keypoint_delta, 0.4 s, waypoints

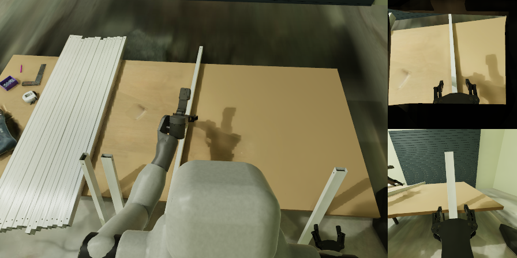R 479 1015 235, 7 -12 99, 100 0 -7, 71. L -36 995 719, 10 69 71, 99 0 -14, 71. Camera 1072, 0 84 55, 100 0 0

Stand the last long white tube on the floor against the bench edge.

R500500500495500500504500500 L507509540503509491494507493
